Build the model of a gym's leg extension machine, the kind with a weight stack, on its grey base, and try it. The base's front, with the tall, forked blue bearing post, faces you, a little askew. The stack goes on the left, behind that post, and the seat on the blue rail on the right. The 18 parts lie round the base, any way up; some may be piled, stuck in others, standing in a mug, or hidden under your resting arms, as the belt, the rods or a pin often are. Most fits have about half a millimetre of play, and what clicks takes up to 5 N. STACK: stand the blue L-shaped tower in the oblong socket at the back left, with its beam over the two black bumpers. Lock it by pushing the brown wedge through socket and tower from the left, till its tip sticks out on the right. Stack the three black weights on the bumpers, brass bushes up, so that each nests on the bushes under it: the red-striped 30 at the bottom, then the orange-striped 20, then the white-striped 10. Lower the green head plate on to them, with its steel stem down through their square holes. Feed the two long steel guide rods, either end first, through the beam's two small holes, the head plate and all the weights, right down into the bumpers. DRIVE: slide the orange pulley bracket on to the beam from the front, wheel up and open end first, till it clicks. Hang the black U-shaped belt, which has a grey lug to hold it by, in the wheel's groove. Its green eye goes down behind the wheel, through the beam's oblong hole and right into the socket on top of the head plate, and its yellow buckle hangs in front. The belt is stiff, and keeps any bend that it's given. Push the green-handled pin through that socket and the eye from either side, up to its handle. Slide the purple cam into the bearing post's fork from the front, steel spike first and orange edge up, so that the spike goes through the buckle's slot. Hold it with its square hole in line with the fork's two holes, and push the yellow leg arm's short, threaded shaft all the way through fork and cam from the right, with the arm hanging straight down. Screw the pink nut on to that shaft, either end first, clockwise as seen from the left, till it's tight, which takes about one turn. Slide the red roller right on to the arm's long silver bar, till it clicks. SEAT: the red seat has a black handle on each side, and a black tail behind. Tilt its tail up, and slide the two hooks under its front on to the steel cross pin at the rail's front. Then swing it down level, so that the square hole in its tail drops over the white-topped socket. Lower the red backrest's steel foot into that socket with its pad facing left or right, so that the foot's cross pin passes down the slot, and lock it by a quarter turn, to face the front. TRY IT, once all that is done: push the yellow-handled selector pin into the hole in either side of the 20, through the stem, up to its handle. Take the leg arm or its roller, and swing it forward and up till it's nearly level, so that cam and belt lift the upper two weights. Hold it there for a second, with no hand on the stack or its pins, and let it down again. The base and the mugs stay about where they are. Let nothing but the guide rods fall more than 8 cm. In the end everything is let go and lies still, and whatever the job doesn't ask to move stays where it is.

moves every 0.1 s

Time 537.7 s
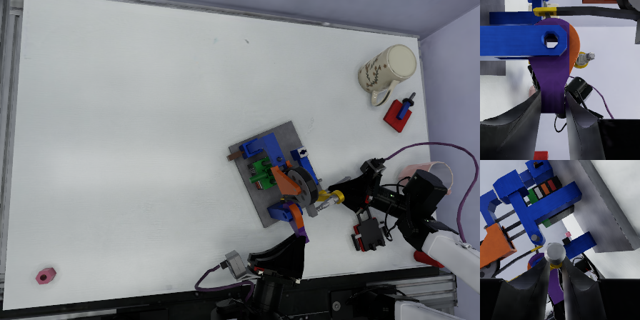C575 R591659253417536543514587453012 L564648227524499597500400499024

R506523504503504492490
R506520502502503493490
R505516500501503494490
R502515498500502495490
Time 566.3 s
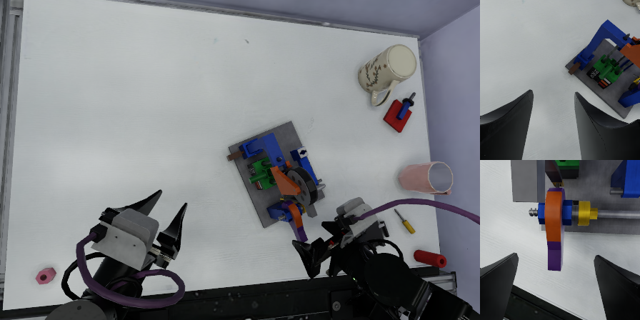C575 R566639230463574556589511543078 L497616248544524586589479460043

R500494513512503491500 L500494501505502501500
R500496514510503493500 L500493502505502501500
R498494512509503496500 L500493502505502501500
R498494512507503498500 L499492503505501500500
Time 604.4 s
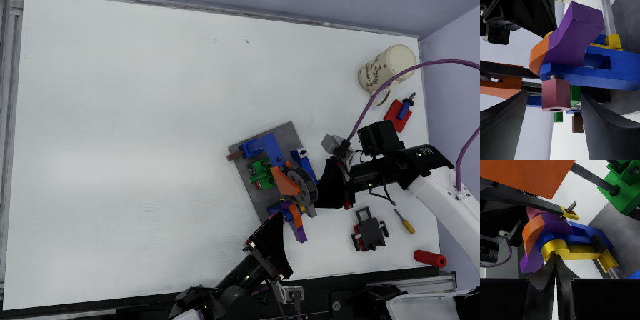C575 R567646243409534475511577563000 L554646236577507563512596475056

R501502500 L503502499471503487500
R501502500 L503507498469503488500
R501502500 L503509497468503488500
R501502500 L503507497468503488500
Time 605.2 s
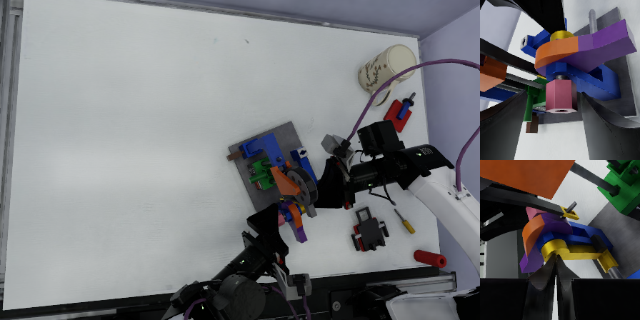C575 R567646243409534475512577563000 L553647238580519557532568434056

R501502500 L504503494468504486500
R501502500 L503501494468503486500
R501502500 L504500493469503485500
L504499492469504485500
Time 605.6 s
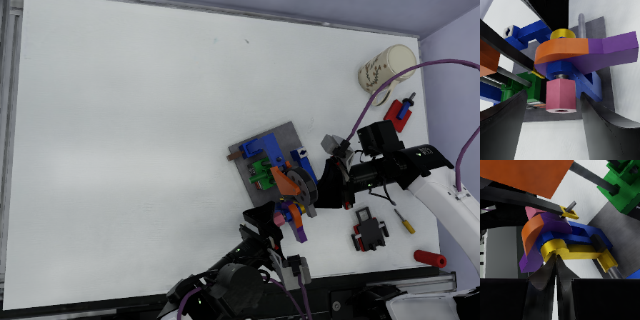C575 R567646243410534475512577563000 L553648238582523552539544419056

L504498492469504485500
L504497492469504485500
L505496492470504485500
L505496491470504485500
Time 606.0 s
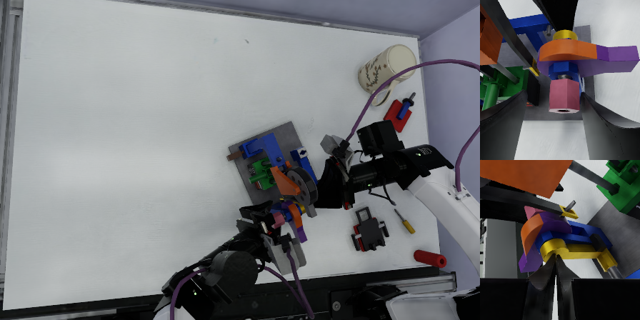C575 R567647243410535475512577563000 L553648239585524546543518411056

L504497491469504486500
L504499492469504486500
L504501492468504487500
L504503491468504487500
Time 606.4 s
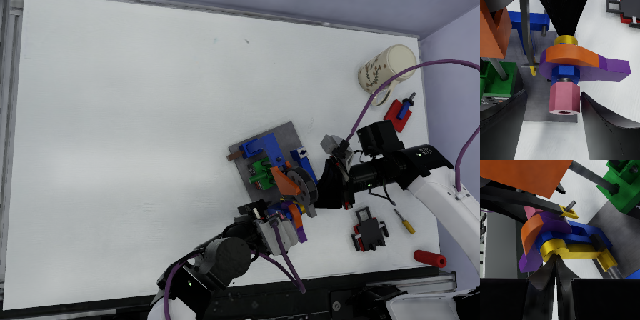C575 R567647243410535475512577563000 L553648239588524540543490411056

L504501491469504486500
L504499492469504486500
L505495493470503485500
L505492495472503485500
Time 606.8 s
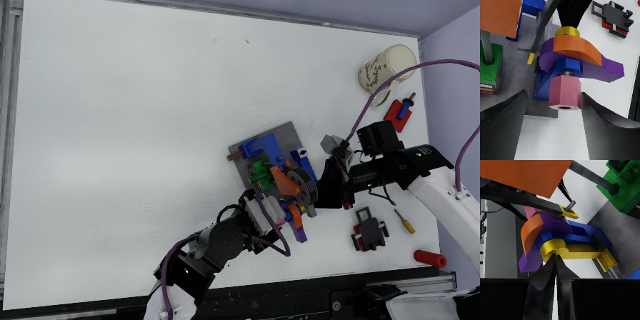C575 R567647243410535475512577563000 L553651238591525534542461418056

L505490495474503484500
L505489495479503486500
L504489495483503488500
L504489496489503491500
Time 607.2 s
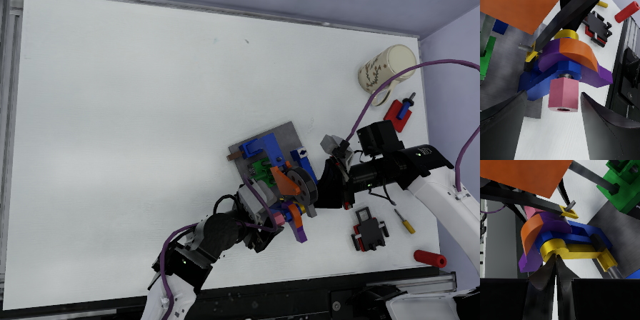C575 R567647243410535475512577563000 L554650237593522530537442428056

L503490497493503493500
L502492498496503495500
L502493498498503496500
L501493499499503497500
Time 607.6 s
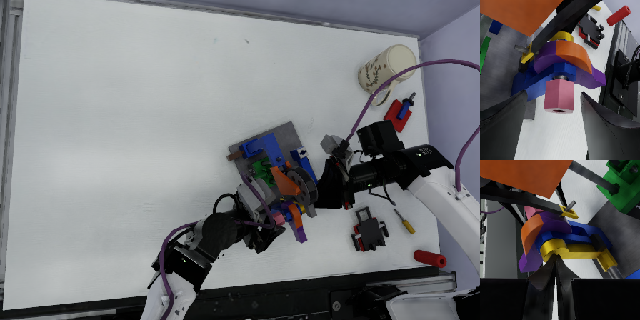C575 R567647243410535475512577563000 L554650237594521528535438429056

L501494499499502497500
L501495499499502498500
L501497499
L501498499
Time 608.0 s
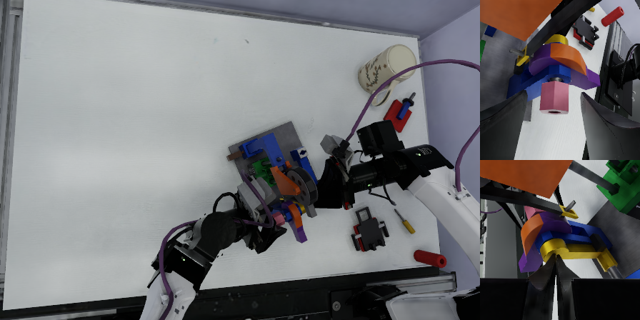C575 R567647243410535475512577563000 L554648236595519526532437429056

hold
hold
hold
hold
L499501501500500500465
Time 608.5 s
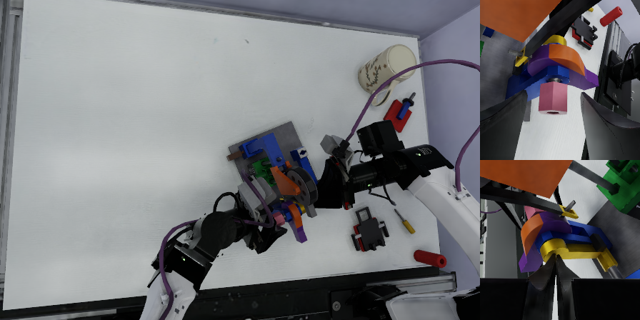C575 R567647243410535475512577563000 L554648236595519526532437429051

L499501501500499500465
L500501500500500500476
L499502501
L499502501
L499502501
L499502501500499501506
L499502501
hold
hold
hold
L499502501
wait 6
L499501499504499502500
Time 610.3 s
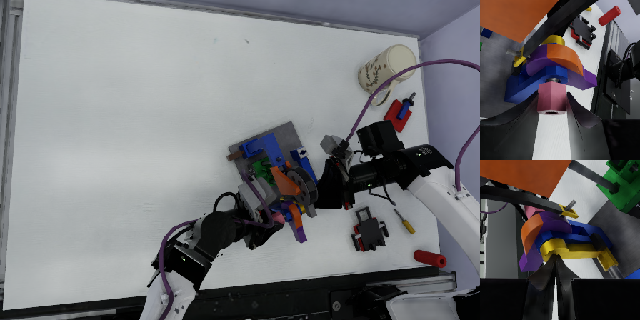C575 R567647243410535475512577562000 L554648236595518525531437429026

L499501498508500504500
L499501498514499507500
L498501498519499510500
L498501498523498511500
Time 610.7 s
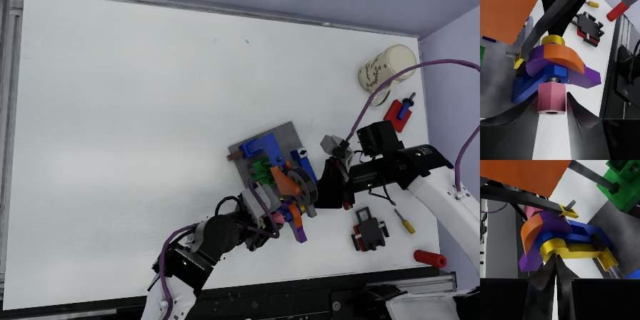C575 R567647243410535475512577562000 L554648236594520527534448422026

L499501498525499512500
L499501498526499511500
L499501498526499511500
L499501499526499511500
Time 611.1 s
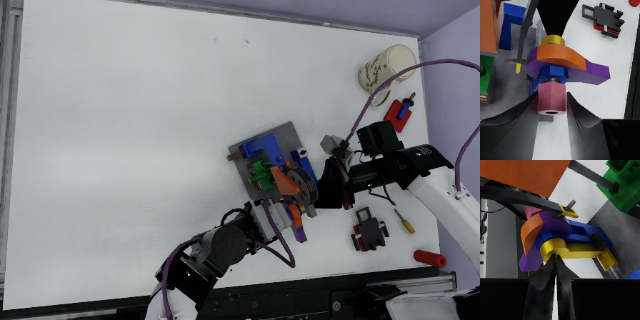C575 R567647243410535475512577562000 L555647236592523532538471412026

L498501499527498511500
L497501499527498511500
L497500499527498511500
L497500499527498511500
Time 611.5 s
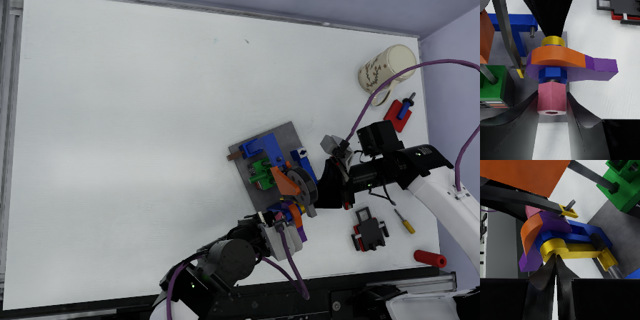C575 R567647243410535475512577562000 L555647236589525538539498408026

L497500499527498511500
L497500499527498511500
L497500499527498511500
L497500499527498510500
